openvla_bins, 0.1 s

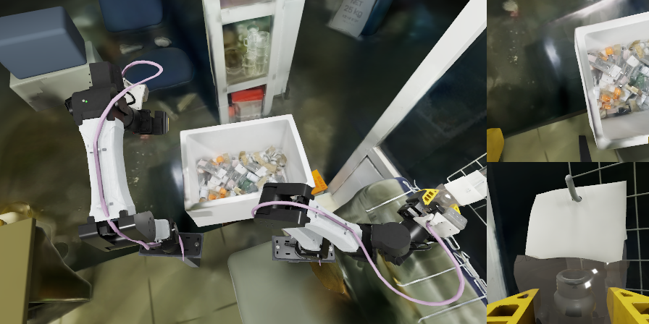R 477 92 594, 73 -68 7, 67 69 -28, 43. L -283 -106 706, -2 0 100, 100 1 2, 94. Camera 1212, 1 -48 -88

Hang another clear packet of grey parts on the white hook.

130 128 129 128 128 128 0 128 128 128 128 128 128 255
